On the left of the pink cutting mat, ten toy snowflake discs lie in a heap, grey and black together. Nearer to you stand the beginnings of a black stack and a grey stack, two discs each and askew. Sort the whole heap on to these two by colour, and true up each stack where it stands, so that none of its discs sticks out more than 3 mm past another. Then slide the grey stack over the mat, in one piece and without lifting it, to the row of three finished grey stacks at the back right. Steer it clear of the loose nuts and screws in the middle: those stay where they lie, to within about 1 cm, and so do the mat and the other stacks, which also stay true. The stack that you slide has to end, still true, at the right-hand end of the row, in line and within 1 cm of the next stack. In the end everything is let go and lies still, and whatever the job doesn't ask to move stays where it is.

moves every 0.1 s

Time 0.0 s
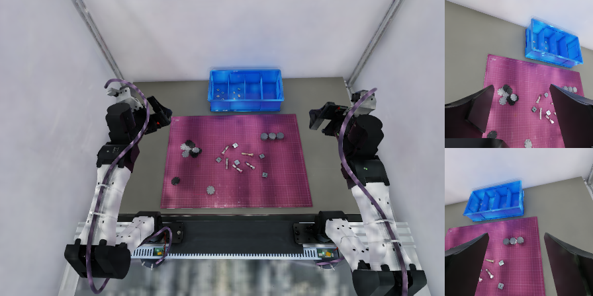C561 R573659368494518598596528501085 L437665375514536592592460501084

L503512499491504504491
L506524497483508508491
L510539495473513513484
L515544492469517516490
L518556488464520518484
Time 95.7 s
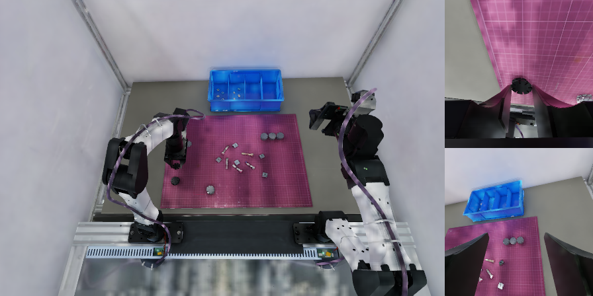C561 R573659368494518598596528501085 L440728354487599500599513503030

L491509467508453500500
L492513475508458500500
L493516480507463500500
L495517489505471500500
L497517495504478500500
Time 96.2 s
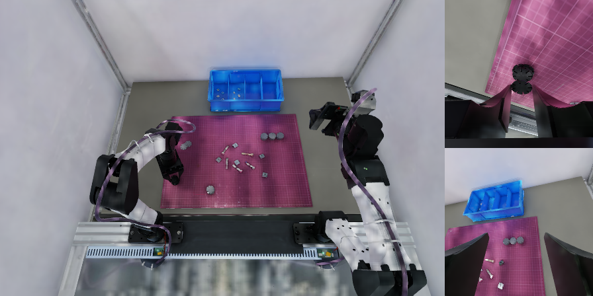C561 R573659368494518598596528501085 L438731343486599500589512543030

L498513502504485500500
L498510502503490500500
L497507502502493501500
L497506501501495501500
L497505500501495501500
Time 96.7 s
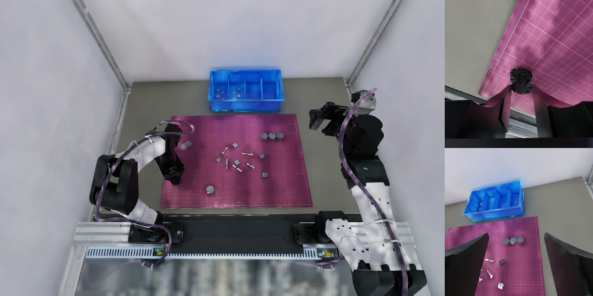C561 R573659368494518598596528501085 L438732343486599502586511550030

L497505499500496501500
L497505499500497500500
L497503499
L498502500
hold
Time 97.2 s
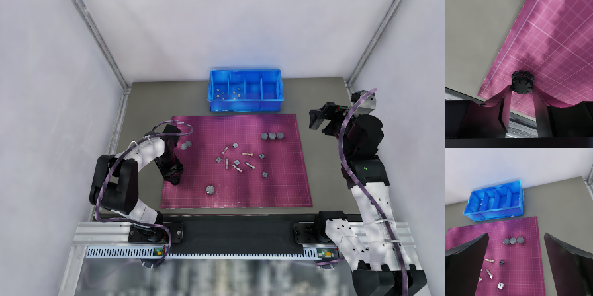C561 R573659368494518598596528501085 L437734343486599502584511553030

hold
hold
hold
L500500499499500500521
L500500499499500500521
L501500499499500500517
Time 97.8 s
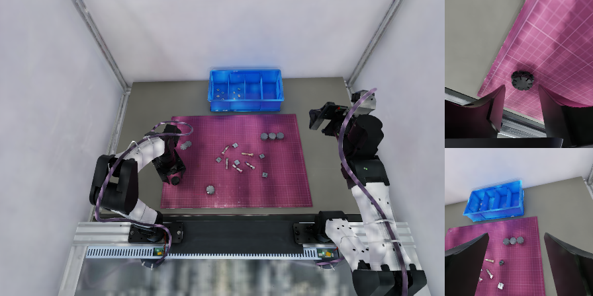C561 R573659368494518598596528501085 L437734343486599502584511553049

hold
L500502500499500496500
L500504500498500492500
L500506500498501488500
L502509500497502485500
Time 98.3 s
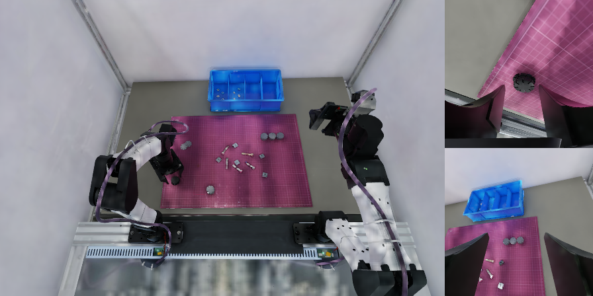C561 R573659368494518598596528501085 L436734344491600501583507555050

L505511499498503488500
L507511500499504491500
L508510500500504494500
L506508501500504495500
L506508501500503496500
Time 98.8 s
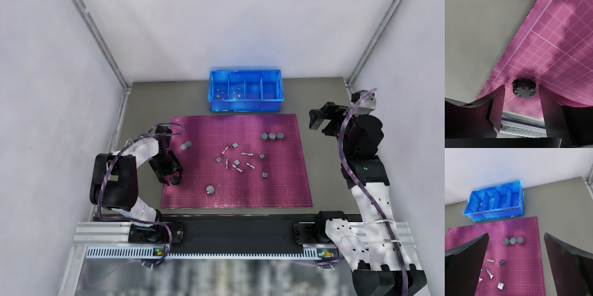C561 R573659368494518598596528501085 L436737344498600500584502554050

L505508500500503497500
L504506499500502498500
L504504499500502498500
L504503500500502498500
L504502499500502497500
L504502499500502497500
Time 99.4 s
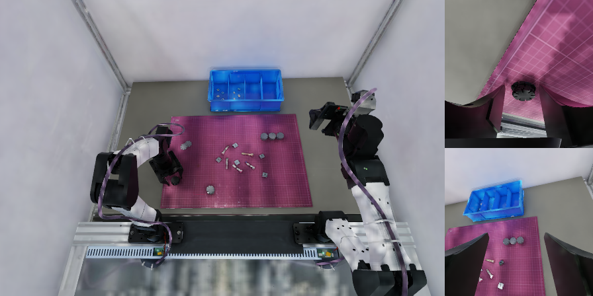C561 R573659368494518598596528501085 L436738344498600500584501554050

L504502499
L503502499
L502502499
L501502499
L500501498
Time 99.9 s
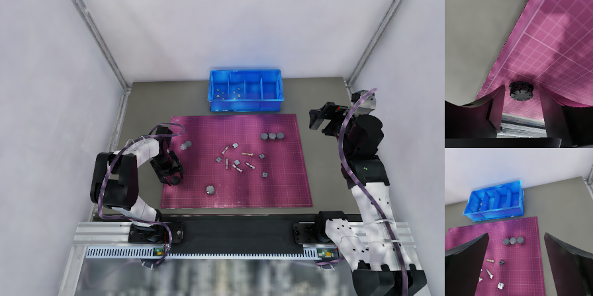C561 R573659368494518598596528501085 L437738344500600501585499553050

L500501498
L499501498
L499501498
L499501498
L500501498
L500501498
L499501498
L499501498499499501476
L499501498499499501476
L499501499499499501482
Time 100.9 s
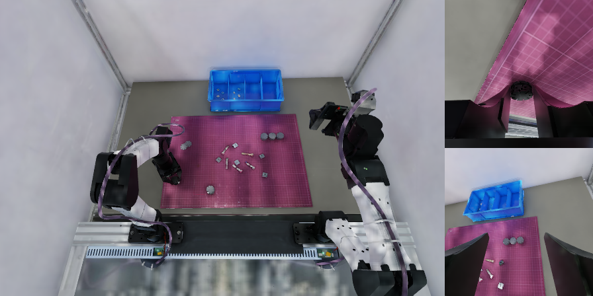C561 R573659368494518598596528501085 L437738343501600500585499552030

hold
hold
hold
L499501500499499501532
L499501500499499501532
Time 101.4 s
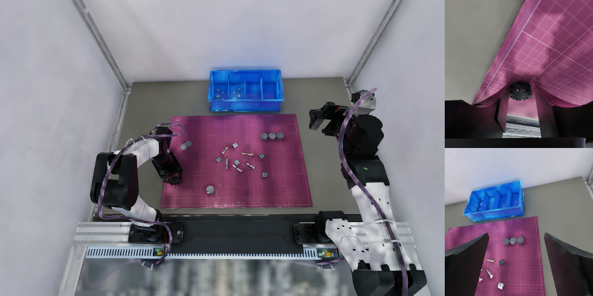C561 R573659368494518598596528501085 L438738344502600501585498553048

L498501499499500501525
L496502496498501503500
L495502496498501503500
L495502496498501503500
L495502496498500503500
L495500496498501503500
L495498496498501503500
L496497496498513503500
L497497497498526503500
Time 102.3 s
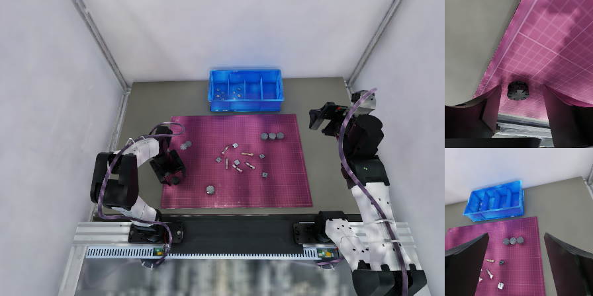C561 R573659368494518598596528501085 L438738344503600501586497551061

L498496497499538504500
L499495499500546503500
L499495501501550503500
L500494504501553502500
L501493507502555502500
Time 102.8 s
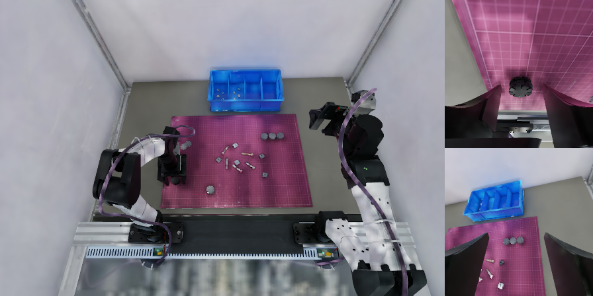C561 R573659368494518598596528501085 L439738341501600497600499501061

L501493509503557501500
L502493508503559501500
L503492507503561500500
L503492506503562500492
L503492505503563499493
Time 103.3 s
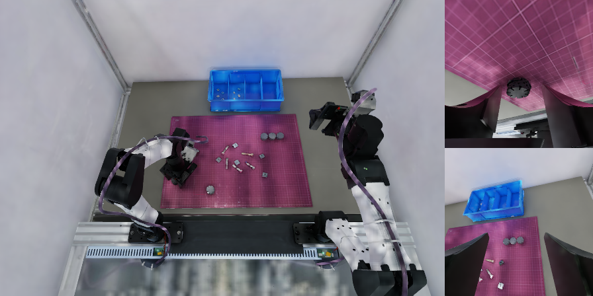C561 R573659368494518598596528501085 L439738341498600497578499438057

L502492505503547499494
L502492505503530499500
L503492507503516498500
L504492507504509498500
L504492507504506497500
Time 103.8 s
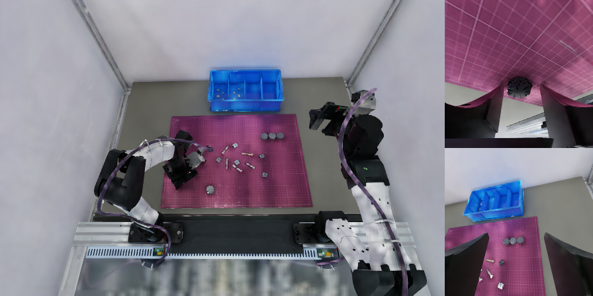C561 R573659368494518598596528501085 L439738341497600496556498417054

L504492506504504497500
L504492506504503497500
L504494504503501498500
L504496502
L503499501
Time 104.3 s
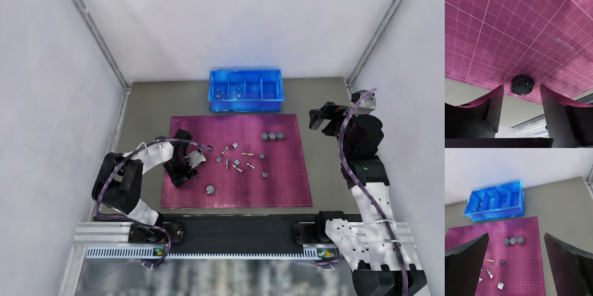C561 R573659368494518598596528501085 L439737343498600500553501415054

L502500500
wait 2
L501501502
L502503503
L502504503
L501506503
L501507502
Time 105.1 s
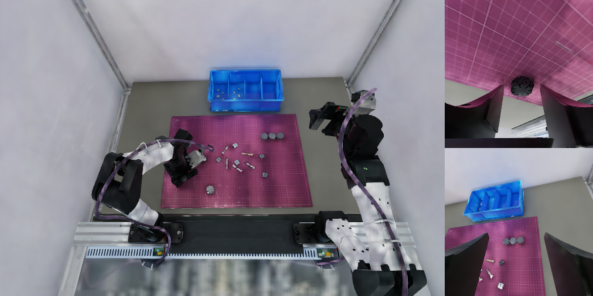C561 R573659368494518598596528501085 L440737343499600501552501415054

L501508501
L500508499
L500507498
L499506497
L499506497
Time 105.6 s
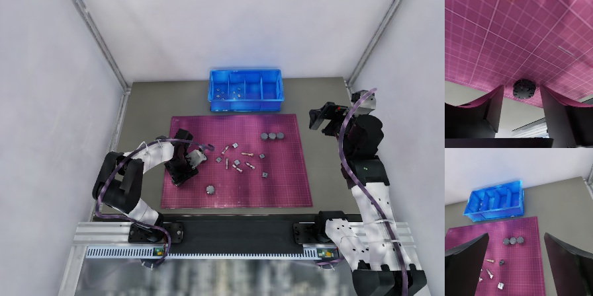C561 R573659368494518598596528501085 L440737344500600502553502415054

L499506496
L499506496
L499505496
L499504497
L499502497
L499502498
L499502498
L499502498
L499502498
L499502498
L499502498
L499502498
L499502498
L499502498
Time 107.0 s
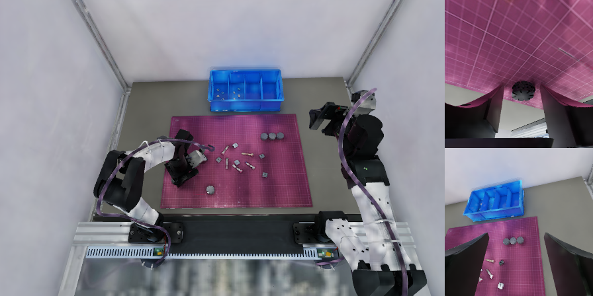C561 R573659368494518598596528501085 L440738344499600501553501415054

L499502498499500500472
L499502498499500500472
L499501500500501501480
L498501502
L498501502
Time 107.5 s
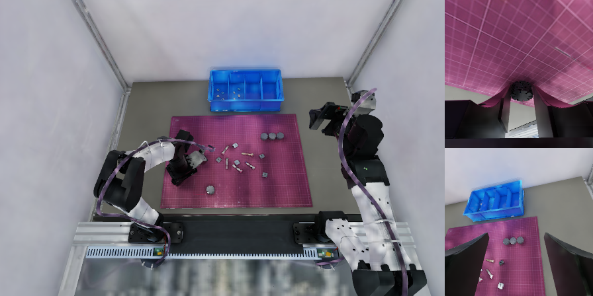C561 R573659368494518598596528501085 L441738343500600499554499416030

L498501502
L498501502501501501532
L498501502501501501532
L499501501500501500525
L500502496
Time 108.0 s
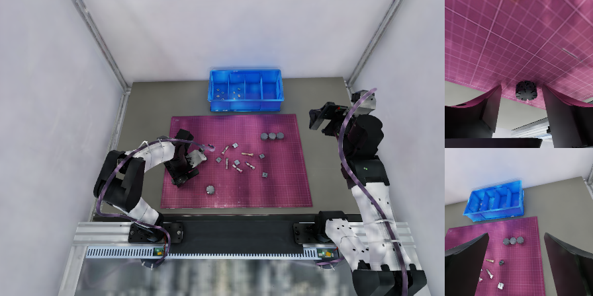C561 R573659368494518598596528501085 L440738345498600502553503416061

L501502495497501499500
L501502495497501499500
L501502495497501499500
L501498495497501499500
L501494495497501499500
L501487495497501499500
L501481495497501499500
L501475497
L502469502
L504467518503497498490
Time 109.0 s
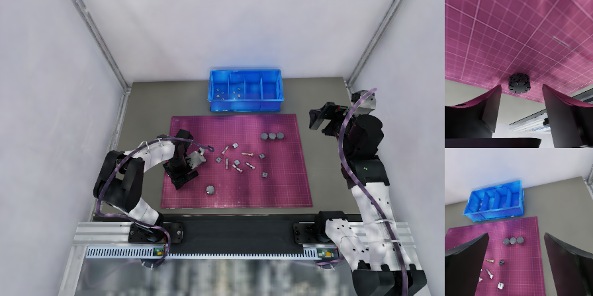C561 R573659368494518598596528501085 L439736342497600496553498416060

L506466529504493497490
L507472545504487498482
L506480553502482498489
L504488559500478499488
L503491561499476499495
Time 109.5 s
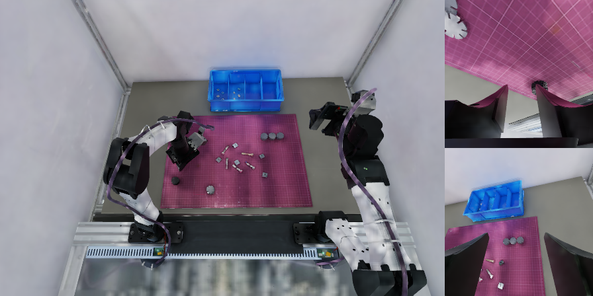C561 R573659368494518598596528501085 L443731359499600498567499425039

L504492562500476499500
L504494561501476499500
L503497551500479499500
L501500543500481499500
L499501529500486499500
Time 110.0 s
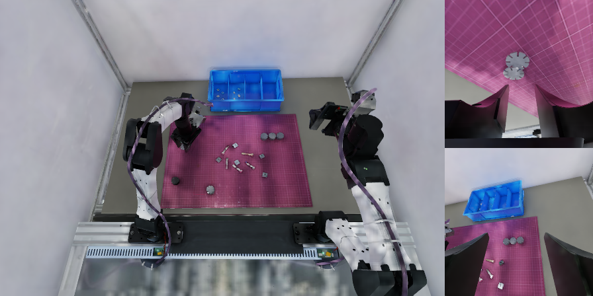C561 R573659368494518598596528501085 L445735381500600499583499444037

L498502519500489499500
L497496511501493499500
L497491509502496499500
L497488509503498499500
L497488508502498499500
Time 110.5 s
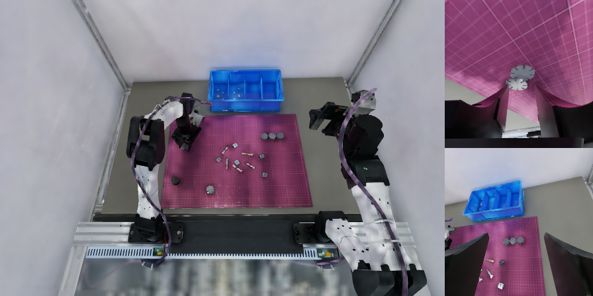C561 R573659368494518598596528501085 L446738382500600496586498450037

L496488508502498499500
L496487508503498499500
L497489507
L497492504
L499493503
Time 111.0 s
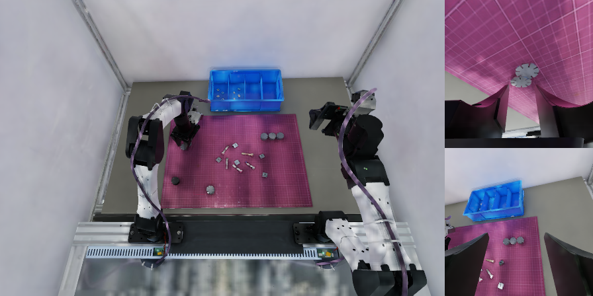C561 R573659368494518598596528501085 L445737384501600497587498451037

L500494502
L500495502
L500496501
L500496501
L500496501
L500496501
L500496501
L500497501
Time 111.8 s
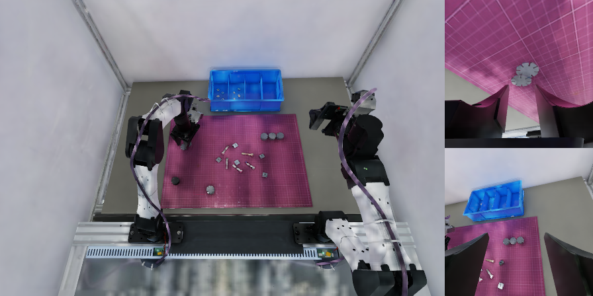C561 R573659368494518598596528501085 L445736384501600498587498451037

L500498501
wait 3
L500504500
L500507500
L500509500
L500510500
L500512500
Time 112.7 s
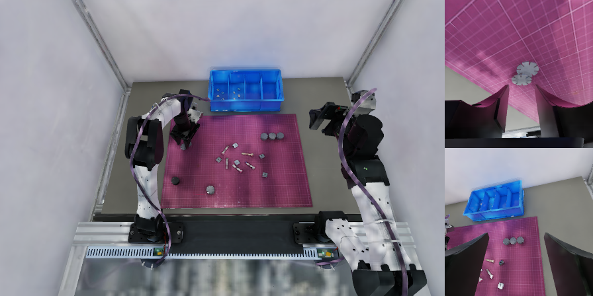C561 R573659368494518598596528501085 L445735385501600499587499451037

L500513499
L499514498
L499514497
L499513497
L499512497
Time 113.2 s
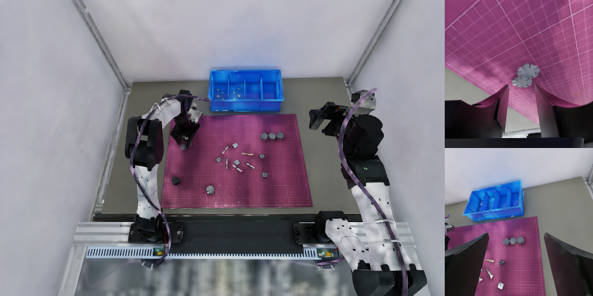C561 R573659368494518598596528501085 L445736385501600500587499451037

L499512497
L499512497
L499511497
L500509498
L500507499
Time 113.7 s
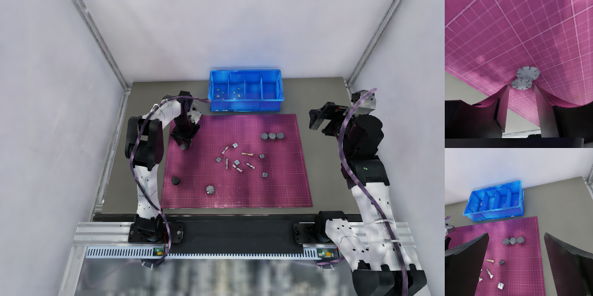C561 R573659368494518598596528501085 L445737385501600500587499451037

L500506499
L499506498
L499504498
L500502499
hold
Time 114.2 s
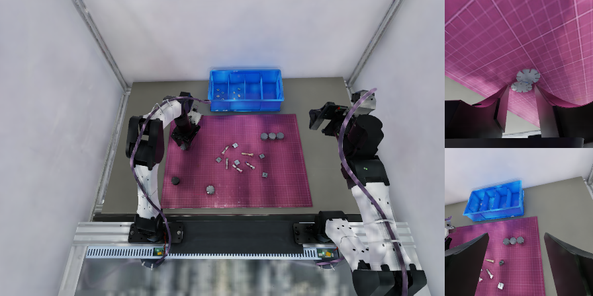C561 R573659368494518598596528501085 L445738385501600499587499451037

hold
L500500500499501500487
L500500500499501500487
L500500500499501500490
L500500500499500500494
